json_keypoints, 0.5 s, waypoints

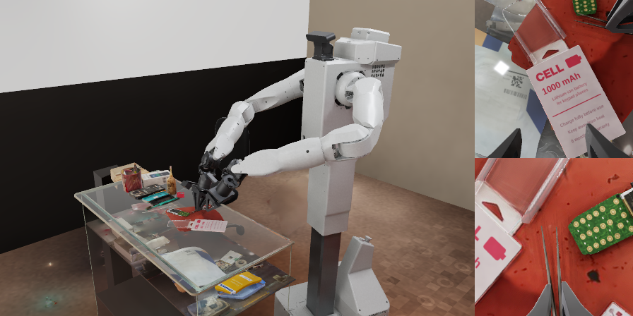R 737 94 37, 37 20 -91, 23 -97 -12, 8. L 724 241 109, 36 -41 -83, -80 -60 -5, 49. Base. Camera 1182 1666 860, -35 -87 -34, -93 37 0
{"right": {"points": [693.6, 70.1, 145.9, 734.2, 107.1, 38.4, 740.6, 80.2, 35.1]}, "left": {"points": [680.1, 290.4, 209.5, 696.4, 219.9, 107.7, 751.5, 261.6, 111.1]}, "base": [0.0, 0.0, 0.000]}

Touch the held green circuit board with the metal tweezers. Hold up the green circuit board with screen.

{"right": {"points": [693.0, 71.6, 139.1, 734.3, 105.1, 31.1, 738.9, 85.8, 28.7]}, "left": {"points": [676.9, 299.6, 212.4, 692.8, 228.9, 110.5, 748.8, 271.5, 114.0]}}
